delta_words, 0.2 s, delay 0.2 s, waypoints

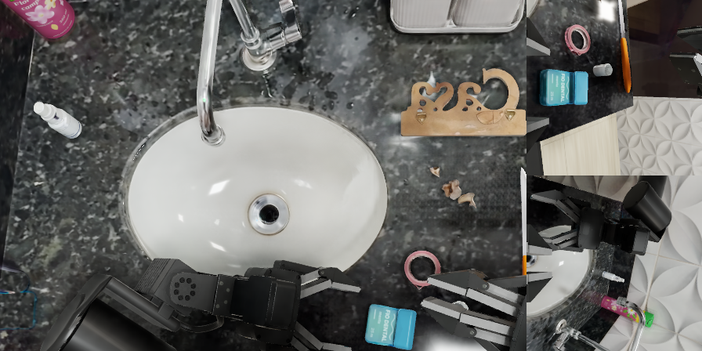R 60 695 33, -90 28 35, 28 -27 92, 17. L -41 817 13, 82 56 -14, -17 0 -99, 62. Camera 859, -16 96 22, 99 16 0

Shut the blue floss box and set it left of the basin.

R right 0 tipaway 0 close 1 L right 28 down 21 near 6 tipaway 0 close 1
